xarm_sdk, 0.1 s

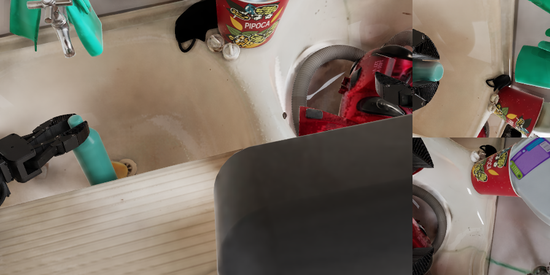R 372 -333 140, 79 22 -57, 26 -96 -1, 105. L 476 245 -16, 48 -81 -33, -75 -57 33, 30. Camera 55 86 751, 39 -10 -91, -25 -97 0
right.set_servo_cartesian([372.1, -333.4, 140.2, -179.0, -55.0, 14.5])
right.set_gripper_position(850)
left.set_servo_cartesian([475.9, 244.7, -15.7, 134.7, -62.1, -10.8])
left.set_gripper_position(243)

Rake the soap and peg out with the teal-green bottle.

left.set_servo_cartesian([475.3, 246.0, -9.1, 134.2, -61.5, -10.2])
left.set_gripper_position(0)
